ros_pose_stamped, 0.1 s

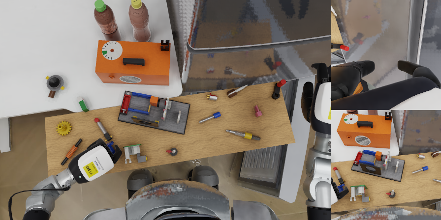R 318 -361 281, 80 -5 -60, 60 0 80, 40, tips -19 94 191, -20 148 198, -18 100 111, -38 101 107, -57 106 101. L 172 212 24, 35 -18 -92, 29 -91 29, 43, tips 10 93 193, 12 152 198, 12 102 112, 31 108 109, 49 113 101. Camera 117 22 891, 21 -1 -98, -5 -100 0
right_pose: {position: {x: 0.3175, y: -0.3614, z: 0.2810}, orientation: {x: 0.639, y: 0.626, z: 0.300, w: 0.331}}
right_gripper: {position: 0.0400}
right_thumb: {thumb_x: -0.0185, thumb_y: 0.0943, thumb_z: 0.1908}
right_index: {index_x: -0.0195, index_y: 0.1485, index_z: 0.1979}
right_middle: {middle_x: -0.0182, middle_y: 0.1004, middle_z: 0.1107}
right_ring: {ring_x: -0.0376, ring_y: 0.1012, ring_z: 0.1075}
right_little: {little_x: -0.0568, little_y: 0.1056, little_z: 0.1013}
left_pose: {position: {x: 0.1716, y: 0.2119, z: 0.0238}, orientation: {x: 0.965, y: 0.169, z: 0.161, w: 0.123}}
left_gripper: {position: 0.0435}
left_thumb: {thumb_x: 0.0101, thumb_y: 0.0930, thumb_z: 0.1930}
left_index: {index_x: 0.0115, index_y: 0.1523, index_z: 0.1981}
left_middle: {middle_x: 0.0123, middle_y: 0.1023, middle_z: 0.1123}
left_ring: {ring_x: 0.0314, ring_y: 0.1080, ring_z: 0.1092}
left_little: {little_x: 0.0495, little_y: 0.1133, little_z: 0.1012}

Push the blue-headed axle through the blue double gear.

right_pose: {position: {x: 0.3175, y: -0.3612, z: 0.2810}, orientation: {x: 0.639, y: 0.626, z: 0.300, w: 0.331}}
right_gripper: {position: 0.0394}
right_thumb: {thumb_x: -0.0185, thumb_y: 0.0942, thumb_z: 0.1908}
right_index: {index_x: -0.0195, index_y: 0.1487, index_z: 0.1980}
right_middle: {middle_x: -0.0183, middle_y: 0.1003, middle_z: 0.1108}
right_little: {little_x: -0.0568, little_y: 0.1056, little_z: 0.1014}
left_pose: {position: {x: 0.1723, y: 0.2111, z: 0.0229}, orientation: {x: 0.965, y: 0.169, z: 0.161, w: 0.123}}
left_gripper: {position: 0.0294}
left_thumb: {thumb_x: 0.0101, thumb_y: 0.0945, thumb_z: 0.1924}
left_index: {index_x: 0.0116, index_y: 0.1489, index_z: 0.1971}
